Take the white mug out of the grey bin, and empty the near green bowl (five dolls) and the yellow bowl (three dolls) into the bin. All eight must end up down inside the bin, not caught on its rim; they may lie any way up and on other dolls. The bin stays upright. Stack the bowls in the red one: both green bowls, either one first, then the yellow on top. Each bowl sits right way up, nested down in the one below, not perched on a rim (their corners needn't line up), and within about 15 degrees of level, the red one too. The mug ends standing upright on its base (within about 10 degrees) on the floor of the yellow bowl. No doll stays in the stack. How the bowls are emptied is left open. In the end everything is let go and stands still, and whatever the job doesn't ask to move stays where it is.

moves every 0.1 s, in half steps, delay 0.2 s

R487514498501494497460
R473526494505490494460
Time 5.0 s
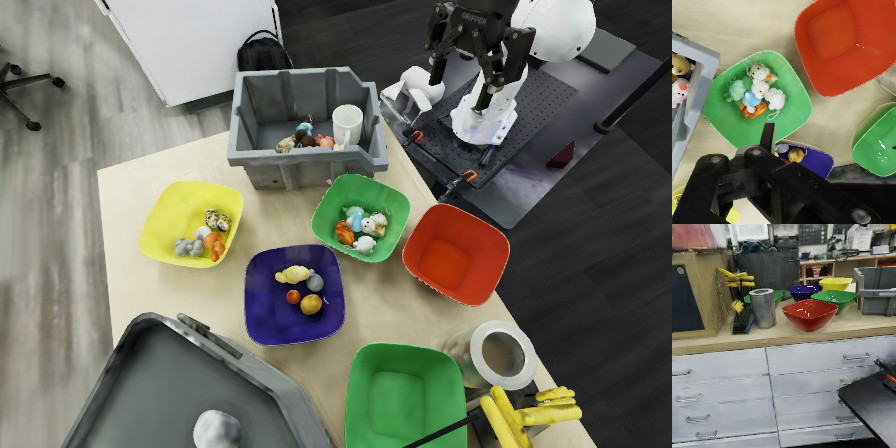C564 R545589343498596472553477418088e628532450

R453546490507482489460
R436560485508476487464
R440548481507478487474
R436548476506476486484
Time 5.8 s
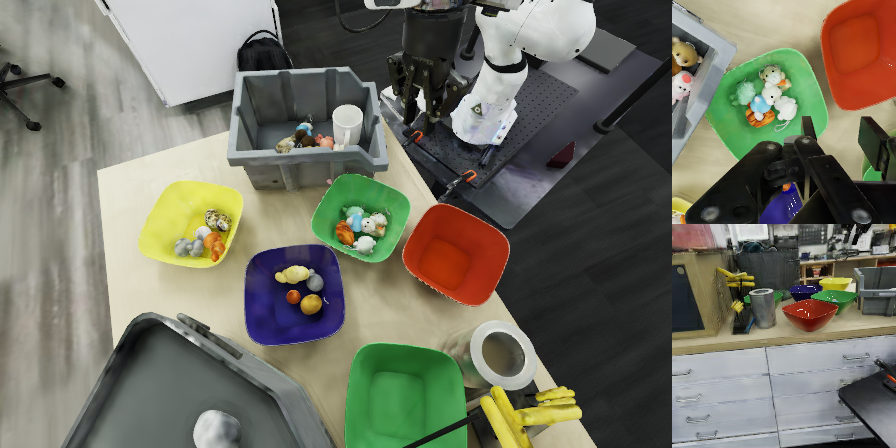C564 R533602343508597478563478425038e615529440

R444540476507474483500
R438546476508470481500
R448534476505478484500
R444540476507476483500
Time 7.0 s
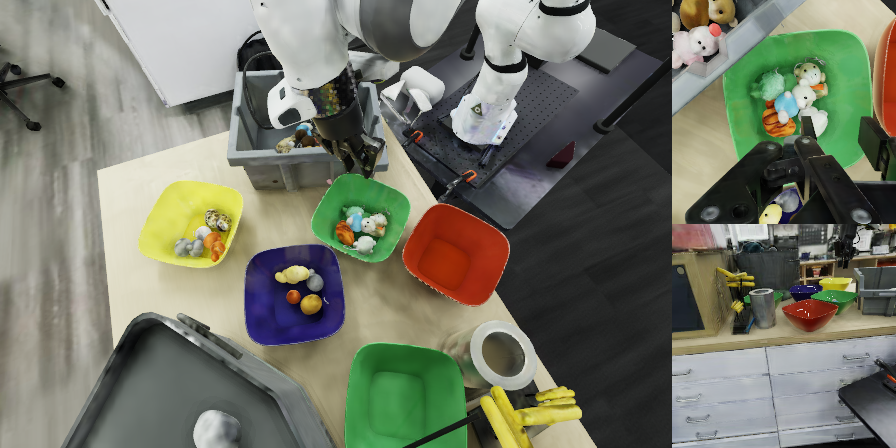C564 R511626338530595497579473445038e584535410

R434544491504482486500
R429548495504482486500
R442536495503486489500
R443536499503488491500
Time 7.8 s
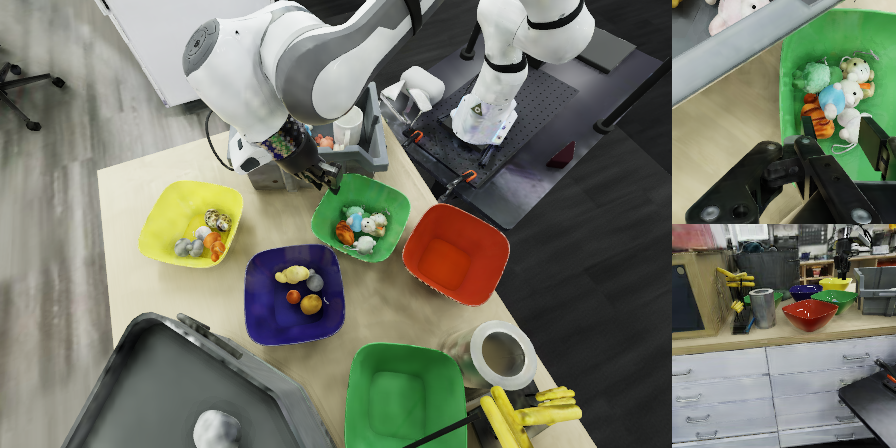C564 R496641338539592505583467455038e566549398

R468510504501494496500
R472506505501494497500
R477504505501494497500
R477504505501494497500
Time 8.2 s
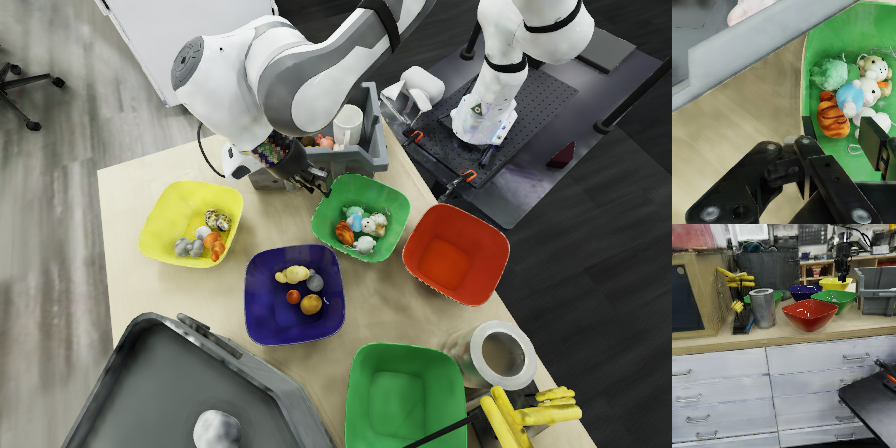C564 R492645339540591506583466456038e562554396

R477504505501494497500
R477504507503494497500
R481502506503496497500
R483498505
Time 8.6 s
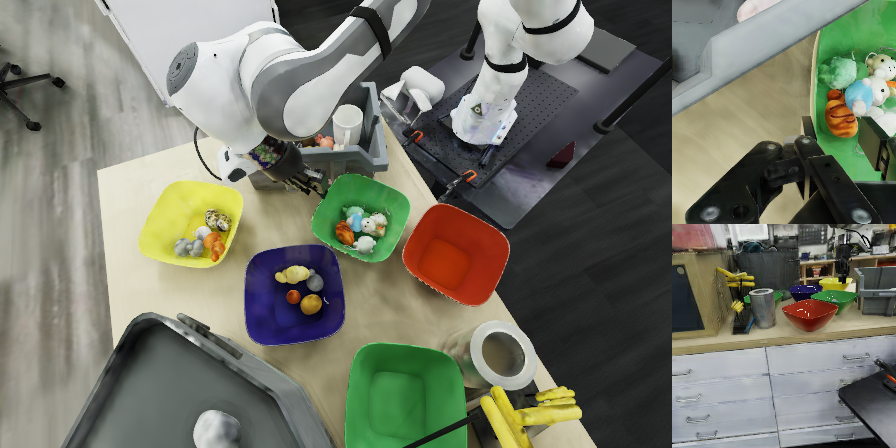C564 R490647339541591507584466457038e560556395

R487496504
R489492504
R491492505
R491490505
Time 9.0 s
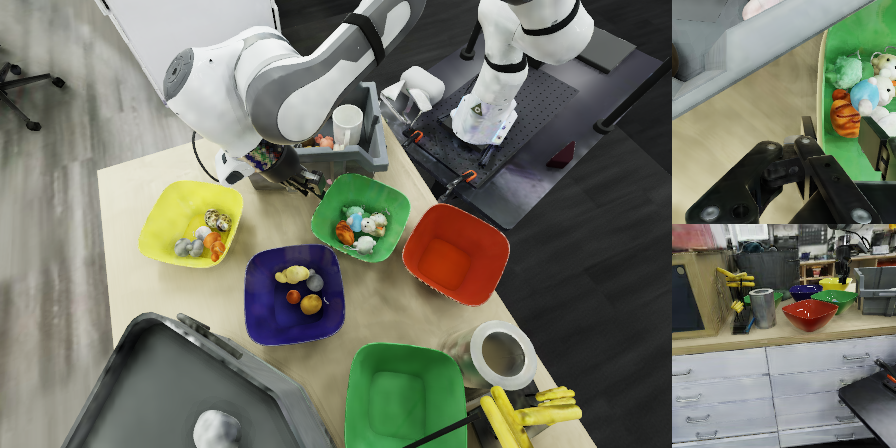C564 R489648340541591507584465457038e559558395

R491492505
R491492505
R491492505
R491492505
R491492505
R491494505
R493496504
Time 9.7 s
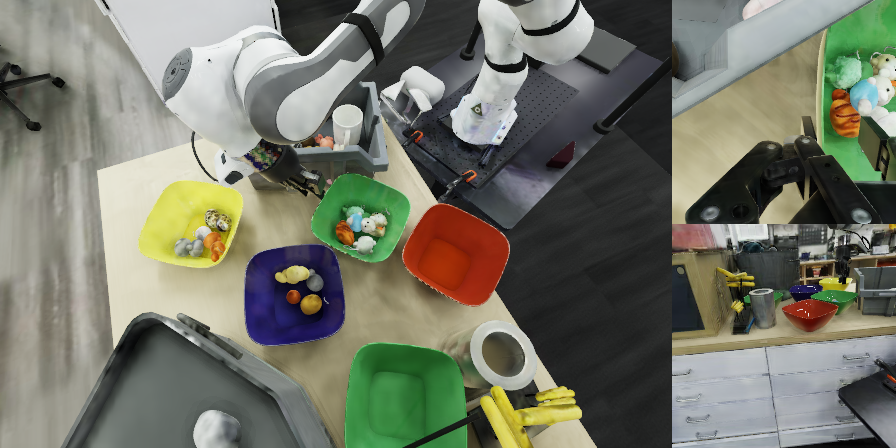C564 R488648340542591508584465457038e559558394

R495500504
R497500503
hold
hold
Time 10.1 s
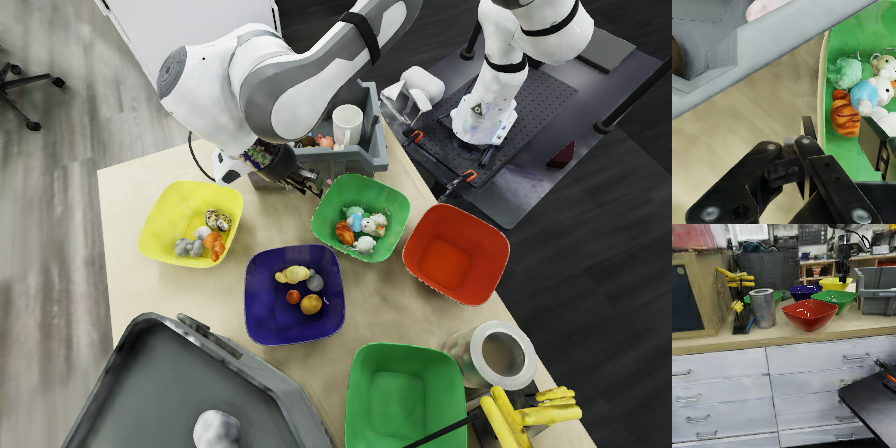C564 R488647340542590508584465458038e558559394

hold
hold
hold
hold
hold
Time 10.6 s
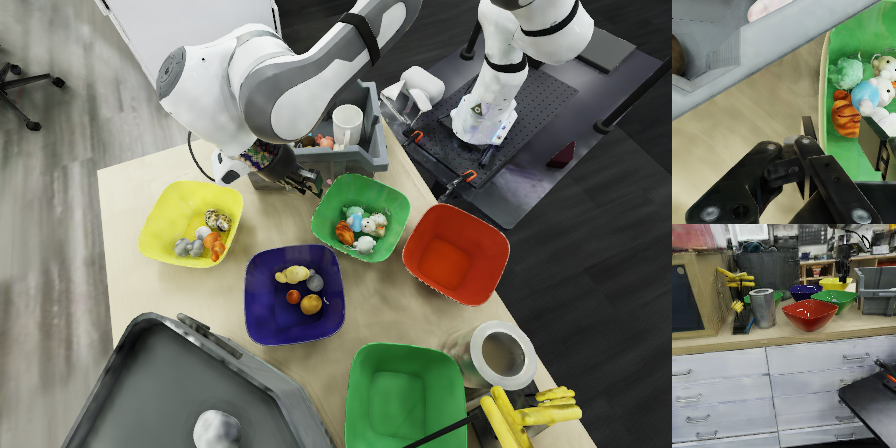C564 R487647340542590508584465458038e558559394

hold
R509518503
R521536508
R528550510
R530556509
R531550505
R528540504
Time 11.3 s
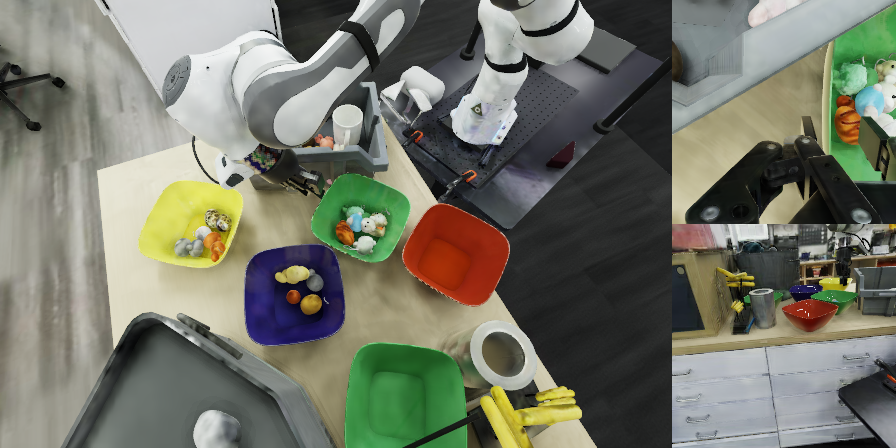C564 R489651341543590509584464458038e558559394

R524526503
R523520501
R521516502
R521514502
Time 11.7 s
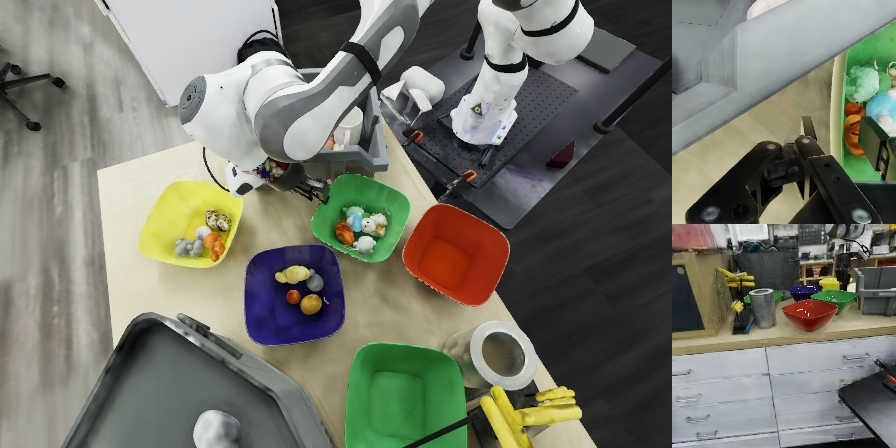C564 R491657342543590510584464458038e558559394

R524514503
R524514503
R523510501
R521506500
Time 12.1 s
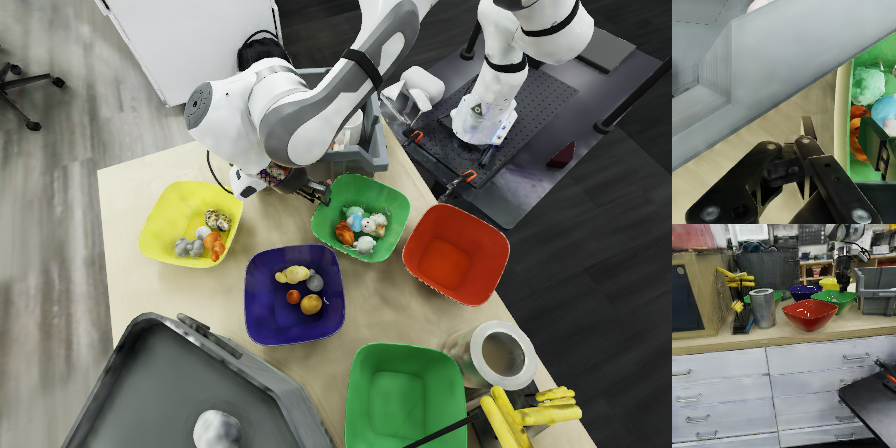C564 R492660342543590510584464458038e558559393

R519500500
R516498499
R516498499
R515498500
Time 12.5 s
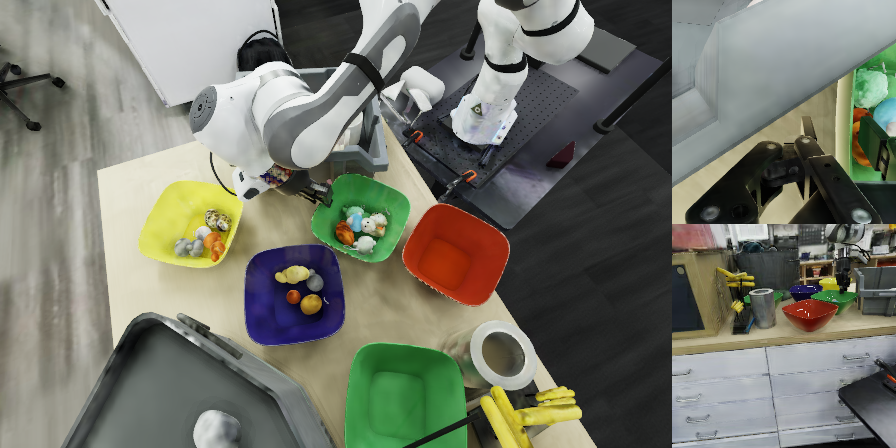C564 R492661342543590510584464458038e559559393

R515498500
R515498500
R515498500
R515498500
R517498501
R518502503
R516506503
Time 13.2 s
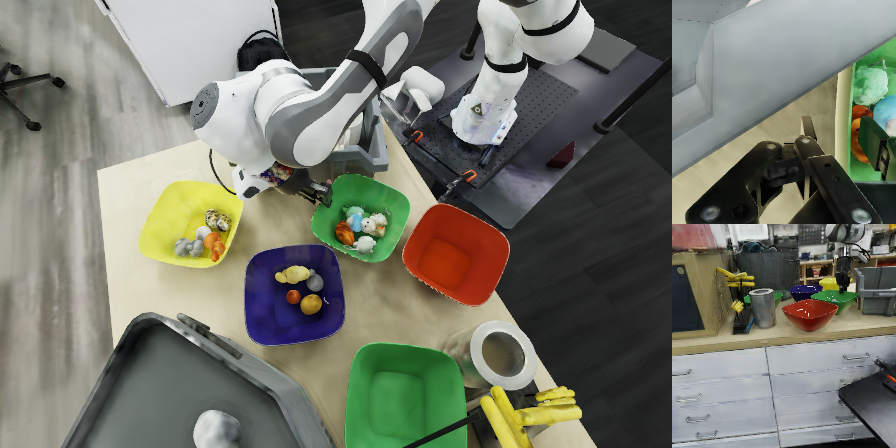C564 R492660342542590509584466459038e560558394

R509508503
R505508503
R503508501
R501506502
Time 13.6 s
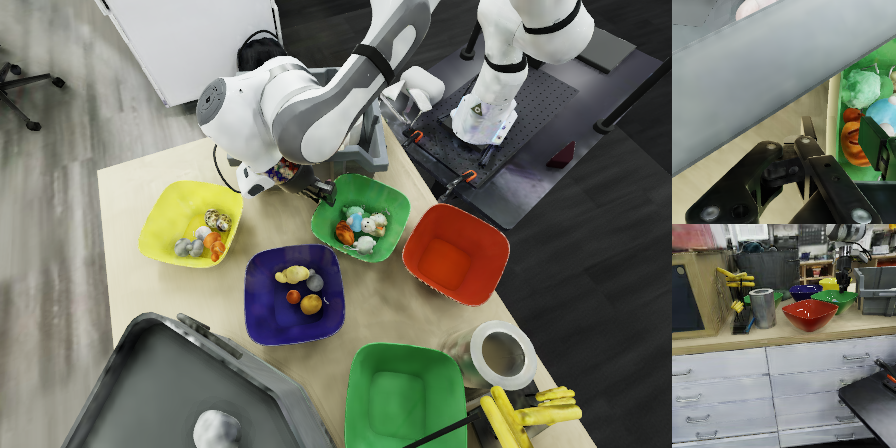C564 R494660342541591509584466459038e561556395

R500506500
R500506500
R500506500
R500506500
R500506500
R500506500
R500506500
R498506501
R497504499
R497504499
R497504499
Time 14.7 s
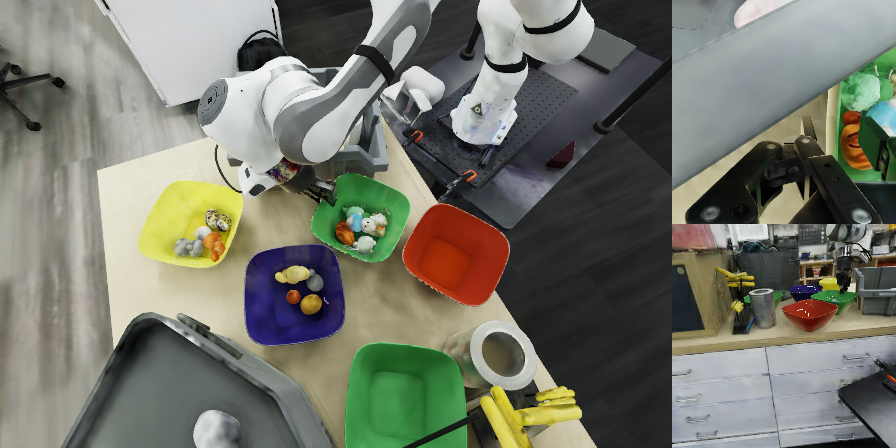C564 R495660342542591509584465459038e561555395

R497504499500500500462
R497504499500500500462
R497504499500500500465
R497504499500500500476
R497504499500500500486
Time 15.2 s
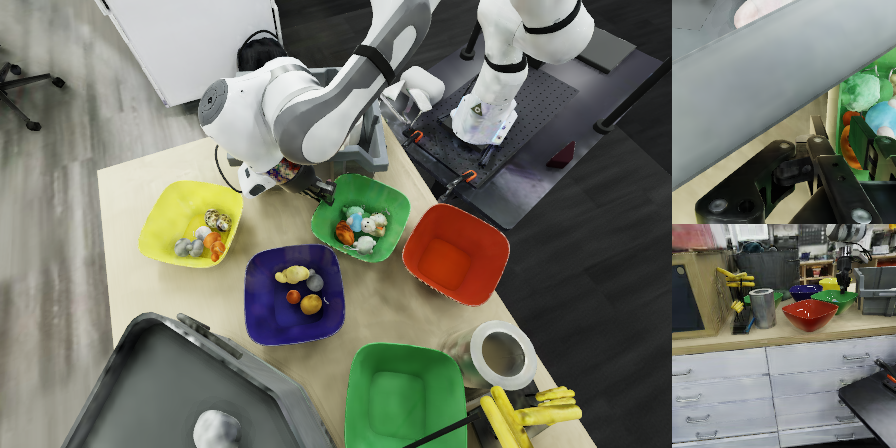C564 R495660342542591509584465459019e561555395

R497504499500500500495
R497504499
R497504499
R497504499
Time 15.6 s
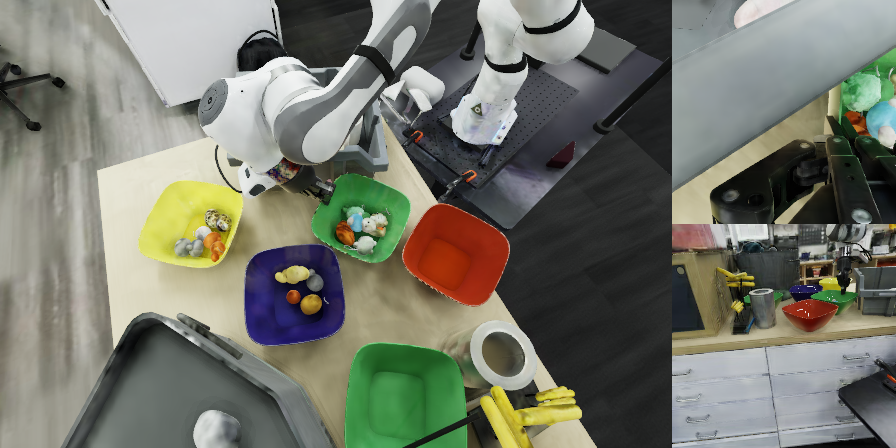C564 R495660342541591509584465459004e561555395

R497504499
R497502499
R497502499
R497502499
R497502499
R497502499
R497502499
R497502499
R497502499
R497502499
R497502499
hold
R495498491
R495494485
R497474478500504500497
R500452475503504501497
R510414478504508501497
R519376481507508502497
R530340490507510502497
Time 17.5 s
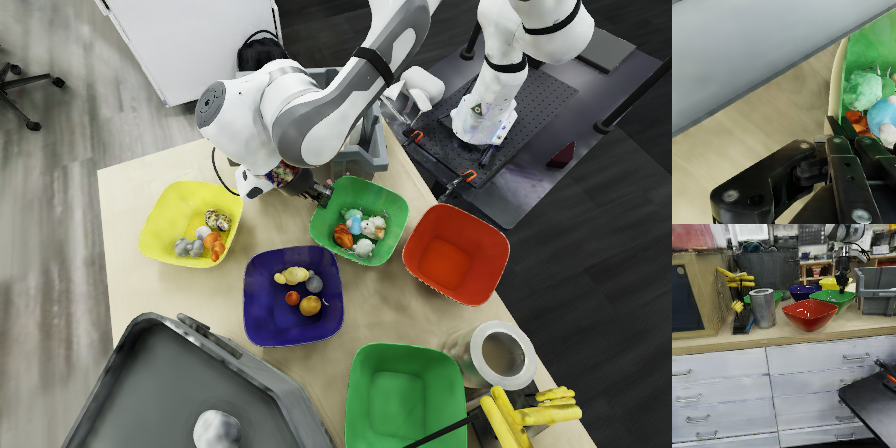C564 R493659340540591508585466459003e561556394

R537316499509510503497
R534354508508508504497
R536354514509508503497
R539354517509508503497
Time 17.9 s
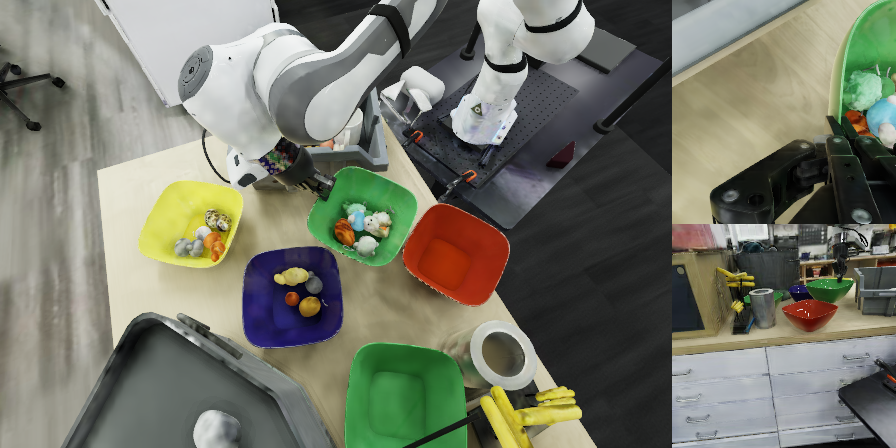C564 R495642336539592508584468455003e564553395

R534350533514512504497
R527346546515516508497
R513360575519522513497
R502376600522526516497
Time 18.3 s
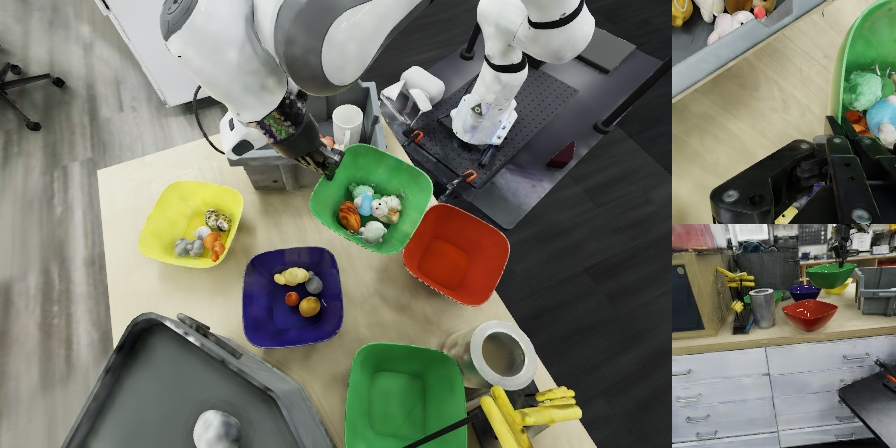C564 R498624337537592510583472451003e568548399

R493404611522528516497
R494426613521528514497
R495444611521528512497
R507460588517522507497
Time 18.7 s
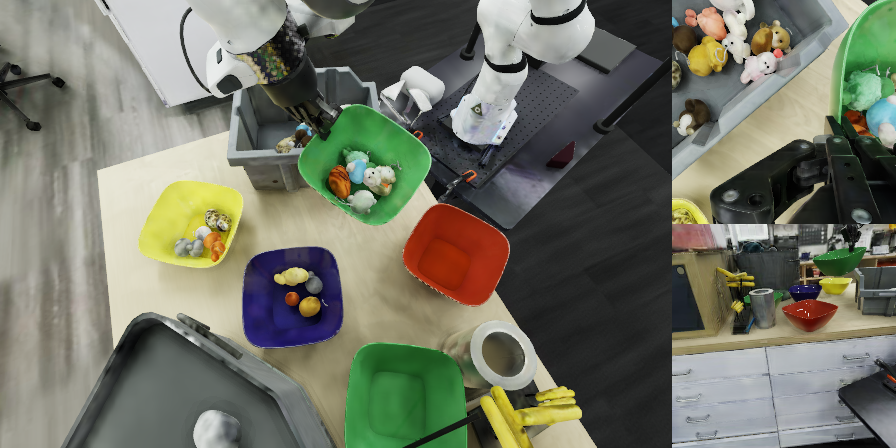C564 R495610347531594513579482442003e572543403

R509462589515522508497
R508460592516522510497
R505454603518524511497
R509458587514520510497
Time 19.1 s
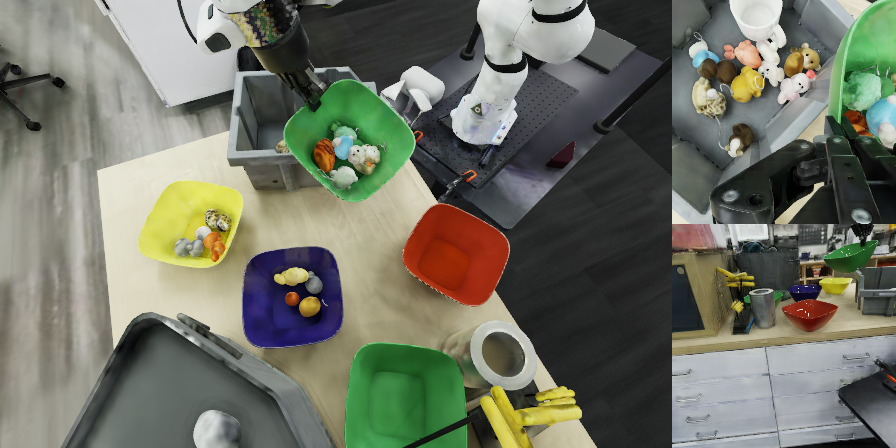C564 R490604360526595519572493431003e574541407

R509456589514522510497
R509458594514524512497
R505456601517526514497
R508462586514522510497
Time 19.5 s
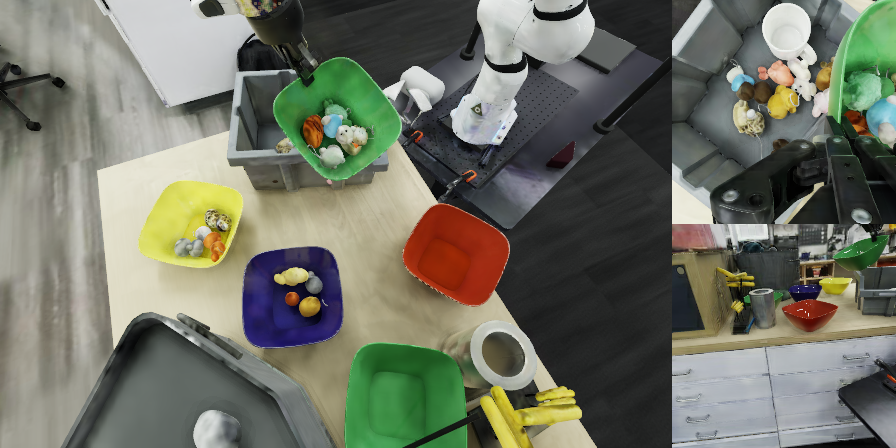C564 R487600372522595523566503425003e577538410

R506462586514522510497
R506462591514524512497
R502458598517526514497
R509464581514522510497
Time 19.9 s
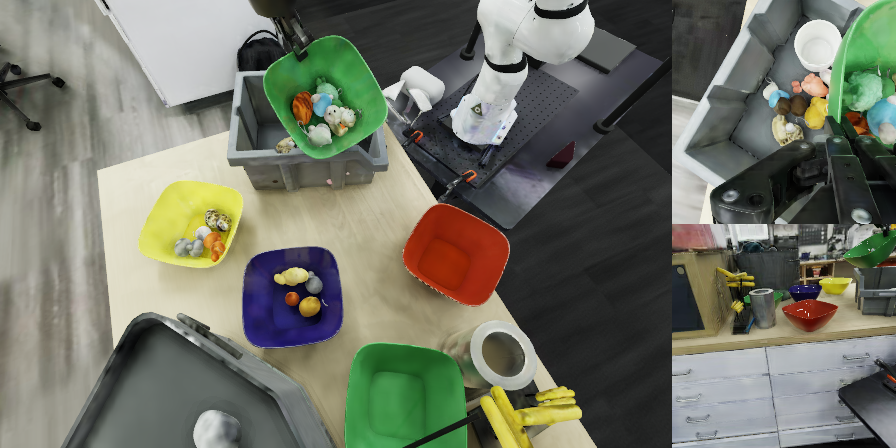C564 R484596383519594529557513419003e578537413

R500464580512520511497
R489464579512520511497
R481464586514522512497
R463462583514522512497
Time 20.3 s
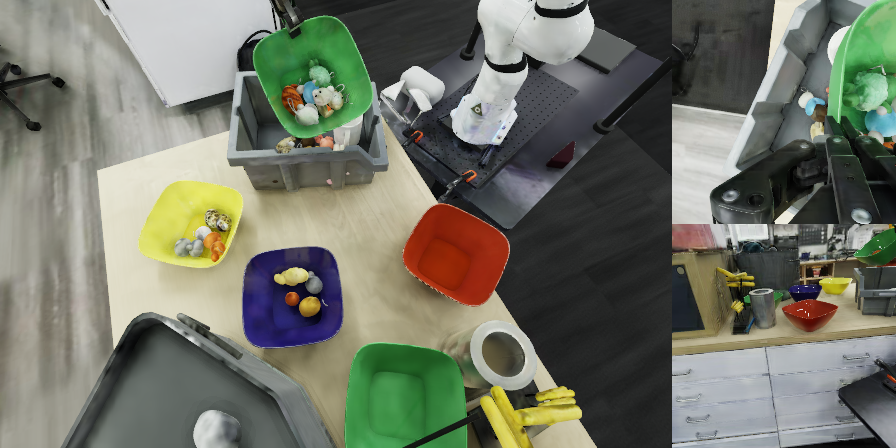C564 R481592394516593534548523415003e579536415

R446460576512520513497
R435462567512518511497
R423464556516516512497
R416464548523514512497
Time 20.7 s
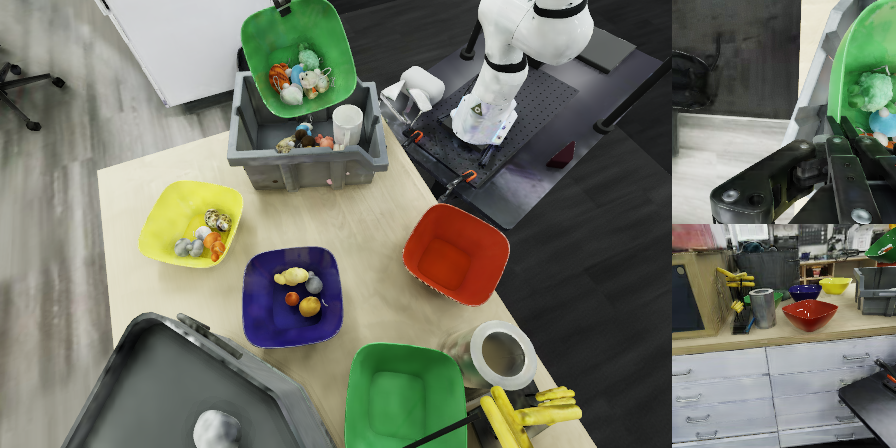C564 R475589406514591538538530413003e577537415

R431462528531512513497
R449460512538510513497
R480460490547508515497
R504460472552508517497
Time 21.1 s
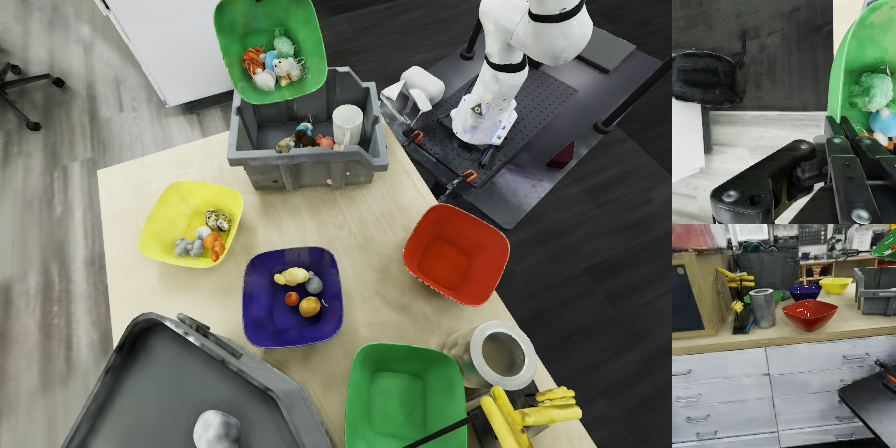C564 R464587412510589544532539414003e570541413

R520464458554506518497
R531468452555506520497
R535476453557506520497
R538484454557506520497
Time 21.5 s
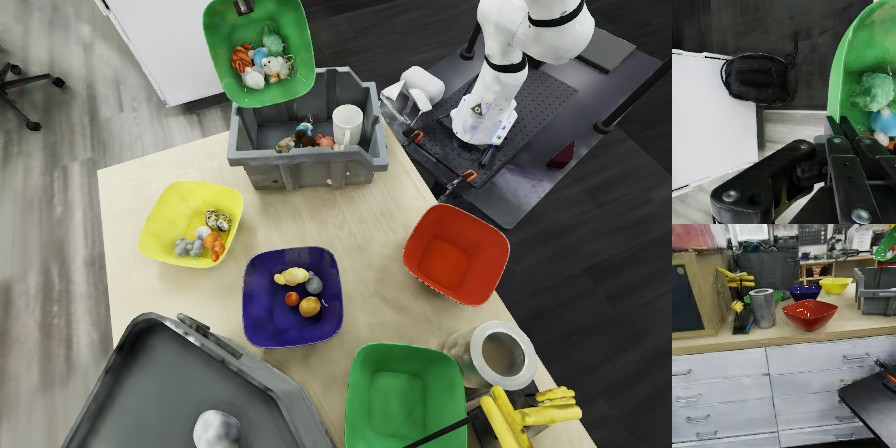C564 R460585408504577564527561425003e567546405

R540490454557506520497
R541494451557506520497
R541494449557506520497
R542494447557506522497
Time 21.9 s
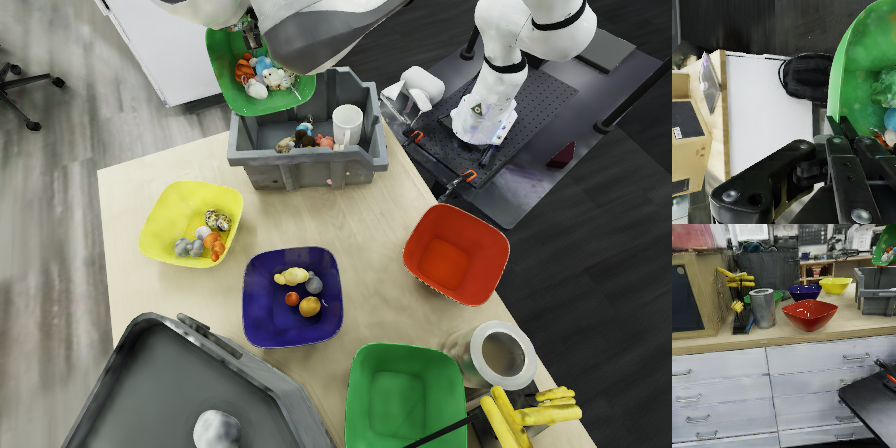C564 R464585396496554584519583448003e569549395

R540492447555506522497
R537490451550506520497
R530486463541506516497
R524482471534508514497
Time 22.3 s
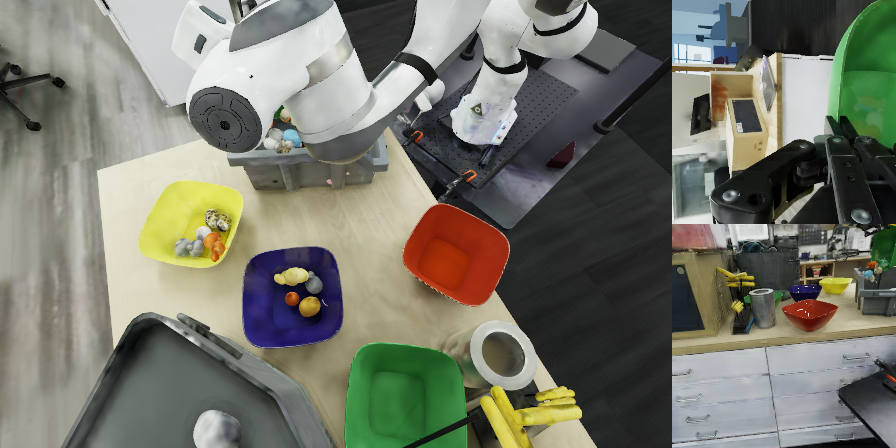C564 R468588385492529595511595472003e570556385

R521478479530508514497
R518476484525508513497
R518476484521506512497
R517474488516506510497
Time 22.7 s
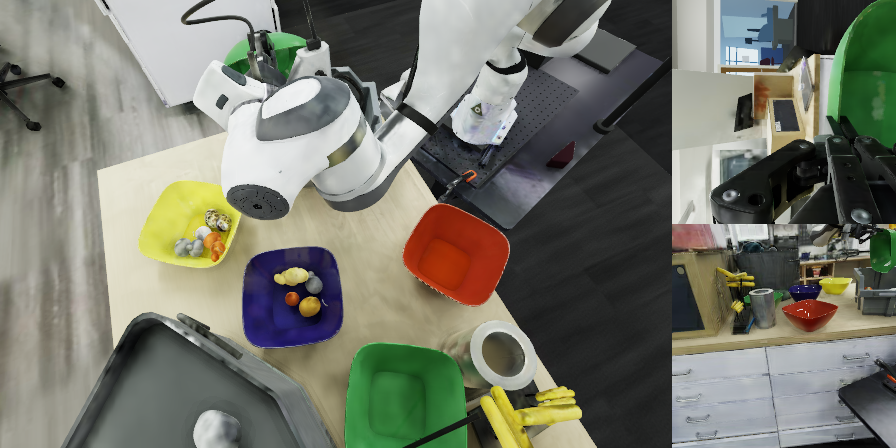C564 R471590379490512599506599488003e570562378

R517472488516506510497
R516472491513506508497
R516474491514506510497
R516476491513506508497
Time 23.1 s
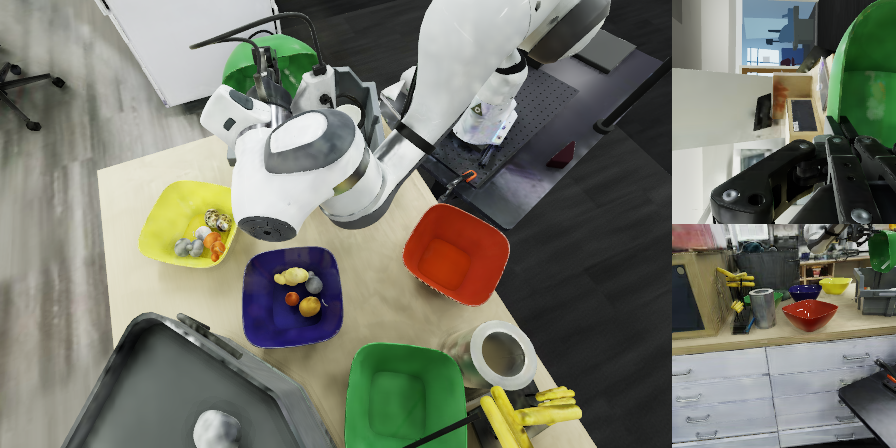C564 R472591376490504599503600496003e570566375

R515474495511506507497
R514474498508506506497
R513472502506506506497
R512470505504506505497
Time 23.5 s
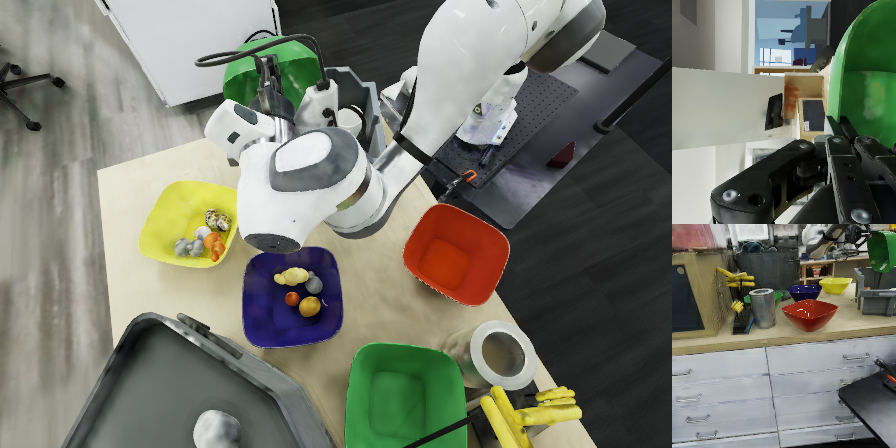C564 R472591374490500599501600500003e570569373

R513468507504506505497
R513468507504506505497
R513470507504506505497
R513470507504506505497
R513472507503506503497
R513472507501506504497
R513472507501506504497
R513472507501506504497
R513472507503506503497
R513472507503506503497
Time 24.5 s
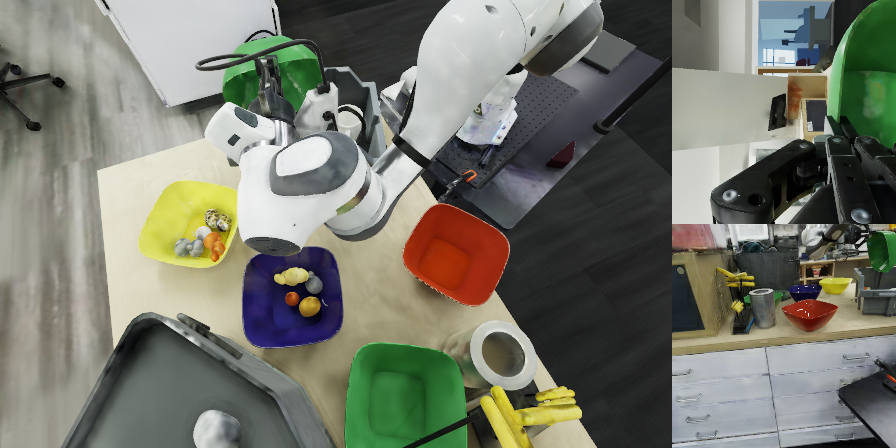C564 R472591374490498599500600502003e570570372

R510476505503504503497
R509480503
R509480503
R509480503
